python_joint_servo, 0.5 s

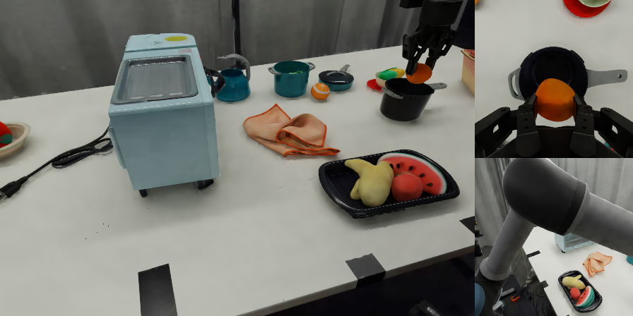R joints -217 -54 80 -116 -90 -28, 638 -320 140, 0 0 -100, -17 -99 0, 40. Camera 146 386 434, 74 -30 -61, -40 -92 -4
arm.servo_j([-3.795, -0.943, 1.401, -2.030, -1.569, -0.481])
arm.gripper.move(0.040)

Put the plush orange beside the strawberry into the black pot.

arm.servo_j([-3.793, -0.882, 1.452, -2.143, -1.569, -0.479])
arm.gripper.move(0.000)
